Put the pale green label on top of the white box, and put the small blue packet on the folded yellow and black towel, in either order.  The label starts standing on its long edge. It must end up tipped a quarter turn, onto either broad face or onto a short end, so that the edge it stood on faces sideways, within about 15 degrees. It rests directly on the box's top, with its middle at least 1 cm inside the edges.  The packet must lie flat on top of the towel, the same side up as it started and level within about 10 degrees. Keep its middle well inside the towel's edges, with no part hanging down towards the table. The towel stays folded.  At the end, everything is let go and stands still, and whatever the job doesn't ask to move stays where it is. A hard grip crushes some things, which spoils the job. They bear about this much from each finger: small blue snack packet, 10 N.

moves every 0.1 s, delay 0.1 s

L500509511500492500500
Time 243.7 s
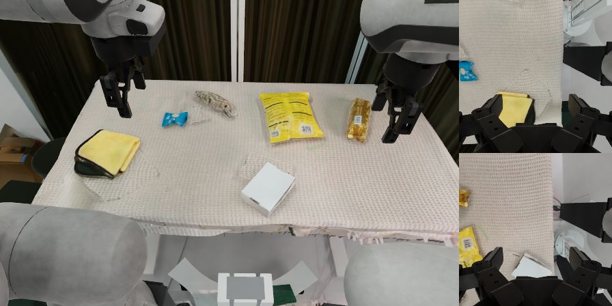C550 R574603355501600498490498401085e561516238 L451601369498600500488499401085e438517253

L500519522500485500500
L500528531500478500500
L500537536498475500500
L501541539497473500500
L503541541496473499500
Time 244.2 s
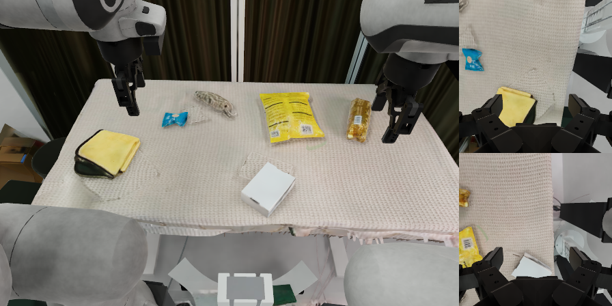C550 R574603355501600498490498401085e561516238 L451606376498600503508503400085e440514259

L503539542497473499500
L503537543497473499500
L503536543498472498500
L504536542498472498500
L504536542498472498500
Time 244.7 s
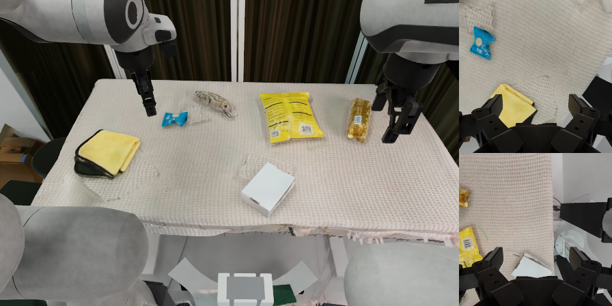C550 R574603355501600498490498401085e561516238 L451619390497600501540502409085e443509279

L504536542498473498500
L504537542498473498500
L503537543498473499500
L502538543498473499500
L502538543498473499500
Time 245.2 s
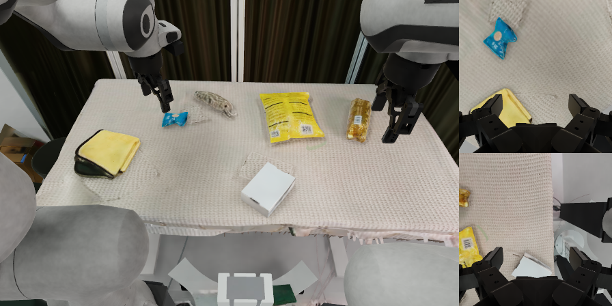C550 R574603355501600498490498401085e561516238 L452629402499600501566501425085e444509297

L500539543498473500500
L500539543499474501500
L499539544499474501500
L499539544499474501500
L498539543499474501500
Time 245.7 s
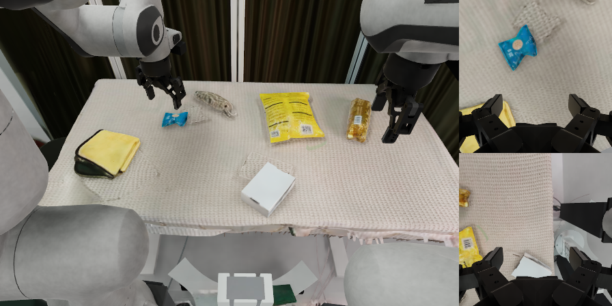C550 R574603355501600498490498401085e561516238 L454642418500600500589500455085e443515318

L497540542499474501500
L498541538499477501500
L499540532499481502500
L500537527499485502500
L500527519499490502500
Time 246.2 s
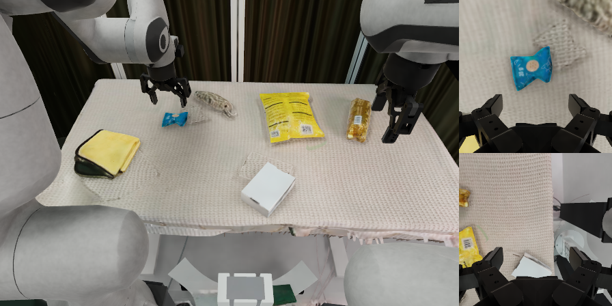C550 R574603355501600498490498401085e561516238 L453654430501600499599498483085e442522333

L499523514500494502500
L499520511500496502500
L498519508500498502500
L499518507
L499518506
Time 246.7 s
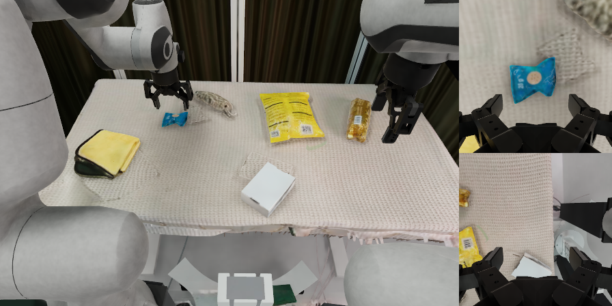C550 R574603355501600498490498401085e561516238 L454660433502600499599498489085e443527339

L499517506
L499517506
L499517507
L498514506
L498512506
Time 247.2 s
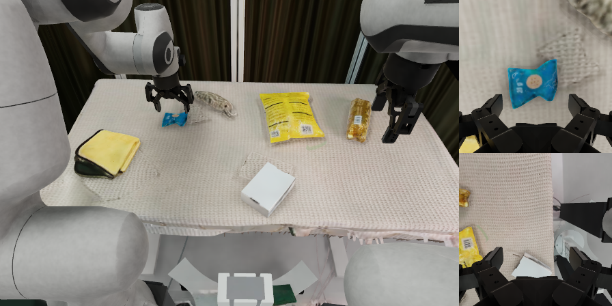C550 R574603355501600498490498401085e561516238 L454664434502600499599498489085e443529341

L498509505
L499508505
L499507504
L499507504
L499507504
L498507504
L498507504
L498508503
L498508503
L499508503
L499508503
L499508503
L499508503
L498508503
L499507503
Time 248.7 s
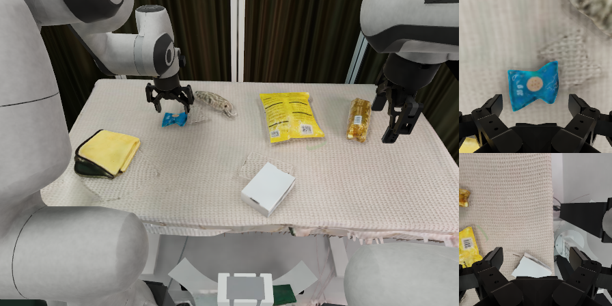C550 R574603355501600498490498401085e561516238 L454665434501600499599499489085e443530342

L499505503
L499503503
L499501503
L500501502
hold
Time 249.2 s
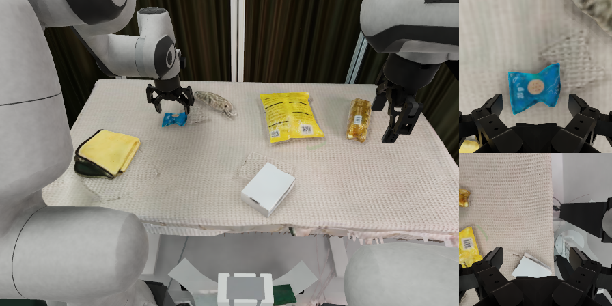C550 R574603355501600498490498401085e561516238 L453667435500600499599500490085e443531343

hold
hold
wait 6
L499507500500499500500
L499512500500498500500
L499516500
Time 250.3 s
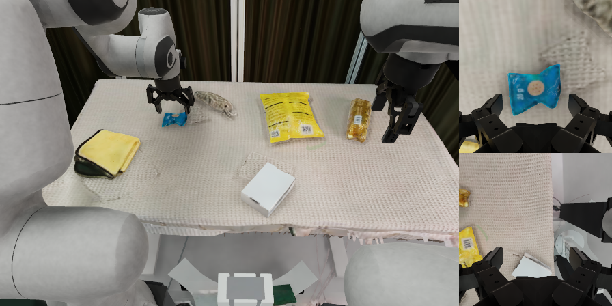C550 R574603355501600498490498401085e561516238 L453667435500600499600500490085e444531344

L500515500
L500513501
L500511502
L500509502
L500509501
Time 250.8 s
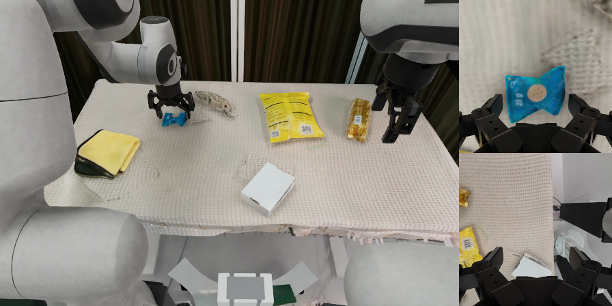C550 R574603355501600498490498401085e561516238 L453673435500600499600500491085e444534347

L500509501
L500508501
L500505501
L500502501
hold
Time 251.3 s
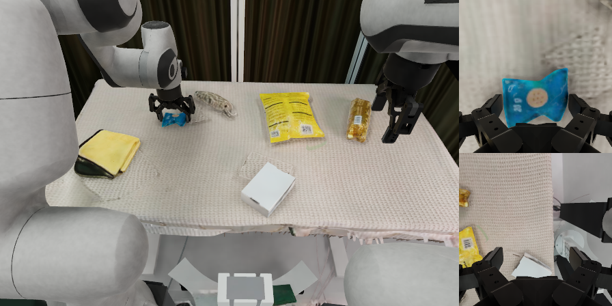C550 R574603355501600498490498401085e561516238 L453676435500600499600500491085e444535348

hold
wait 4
L500500499500499500490
L500500499500499500490
L500500499500499500491
hold
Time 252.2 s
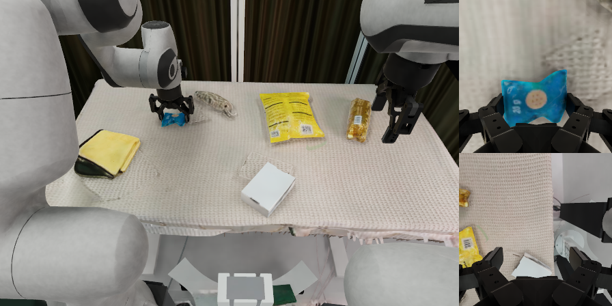C550 R574603355501600498490498401085e561516238 L453676436500600499600500492075e444536348

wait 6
L500486499
L500471499
L495451494
L491433489
L481438478
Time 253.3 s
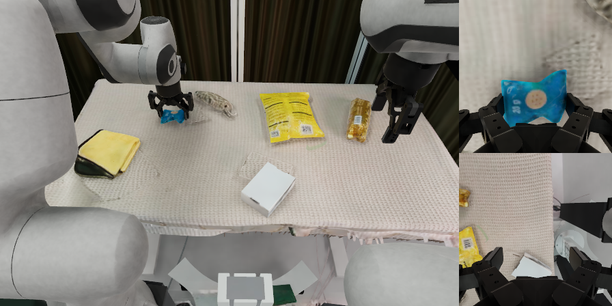C550 R574603355501600498490498401085e561516238 L453673436499600500600500493075e444534347

L473451466
L467467457
L475483461498502498500
L475491461499502497500
L475494463499503497500
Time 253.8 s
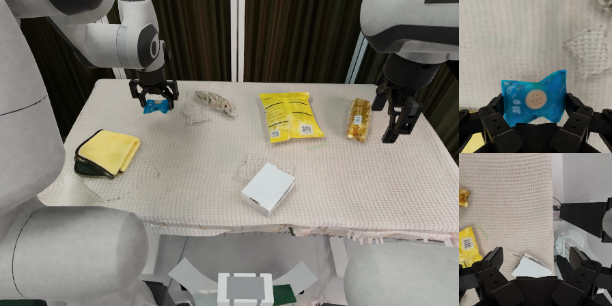C550 R574603355501600498490498401085e561516238 L442657430497600499600503495075e441524335

L471495461500503497500
L478493468500502497500
L476492467501502497500
L475491466501502497500
L472491463501502497500
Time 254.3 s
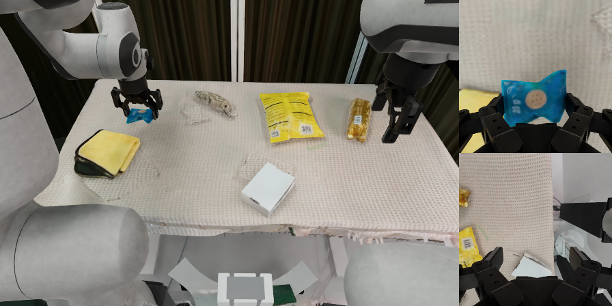C550 R574603355501600498490498401085e561516238 L431658420497600498600503494075e438521330

L479491469501502496500
L477491467501502496500
L476492466502502497500
L472492463502502497500
L479492469502502497500
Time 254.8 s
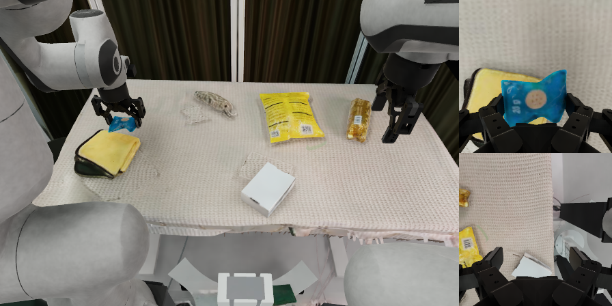C550 R574603355501600498490498401085e561516238 L419658411497600498600503494075e436518325

L479495469501502497500
L481498471502502497500
L482500473502502497500
L484501474502502497500
L490499480501502497500
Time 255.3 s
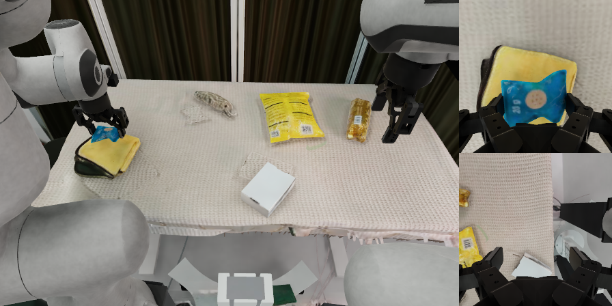C550 R574603355501600498490498401085e561516238 L409660402498600498600502494075e433516322

L495501485501502497500
L500502490502502498500
L501504492502502498500
L501506492502502498500
L500508493501502497500
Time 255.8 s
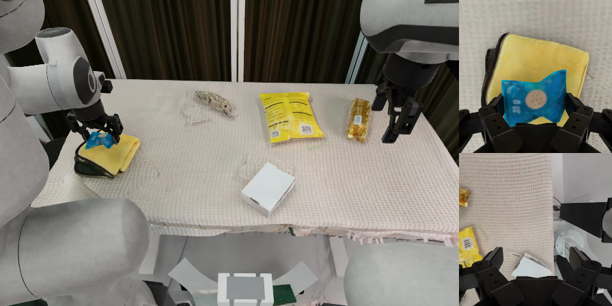C550 R574603355501600498490498401085e561516238 L406661399498600498600502494075e432516322

L499509494501502497500
L498510495501502498500
L498511496
L499509496
L500506496
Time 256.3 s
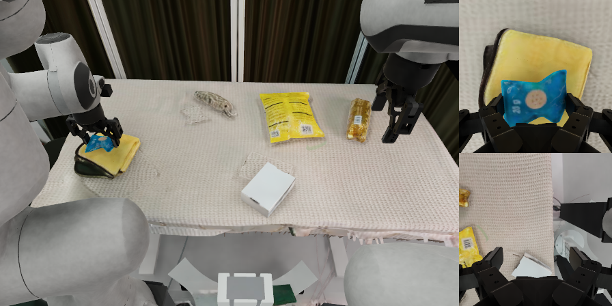C550 R574603355501600498490498401085e561516238 L406664398498600499600502494075e432517323

L500504497
L500503497
L500502497
L500502497
L500502497
L500502497
L500502497
L500502498
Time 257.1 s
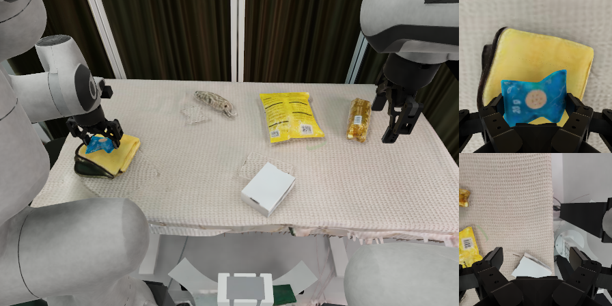C550 R574603355501600498490498401085e561516238 L406665397498600499600502493075e432517323

L500502498
hold
L503501500
L503501501
L503500501
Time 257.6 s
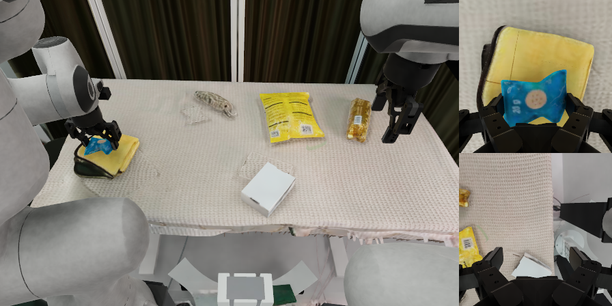C550 R574603355501600498490498401085e561516238 L405665397499600499600501493075e431517323

L503500501
L503500501
L503500501
L503500501
L503500501
hold
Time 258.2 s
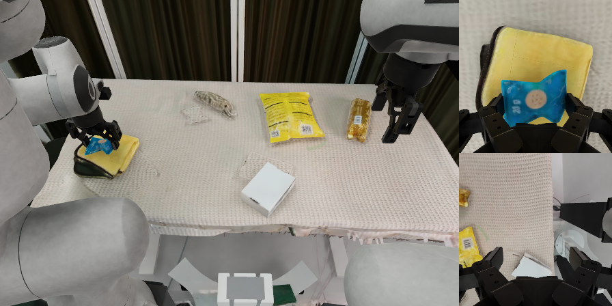C550 R574603355501600498490498401085e561516238 L406665397499600499600501492075e432517323

hold
hold
hold
hold
hold
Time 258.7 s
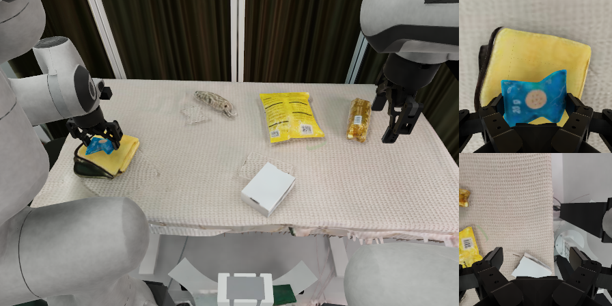C550 R574603355501600498490498401085e561516238 L406665397499600499600500492075e431517323

hold
hold
L500500500500500500510
L500500500500500500510
L500500500500500500509
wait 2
